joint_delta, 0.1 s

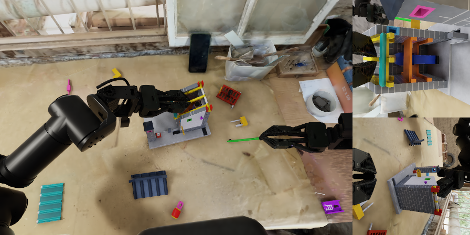R joints -61 -94 96 -100 -64 -30 58, 346 -288 100, 20 91 -36, 98 -22 -1, 9. L joints -54 47 -52 -113 -127 -37 31, 465 -44 154, 16 -89 -42, 98 18 0, 7. Camera 164 16 718, 40 -3 -91, -7 -100 0

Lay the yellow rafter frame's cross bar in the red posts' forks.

R482474471465545575489496 L500500500500500500500493
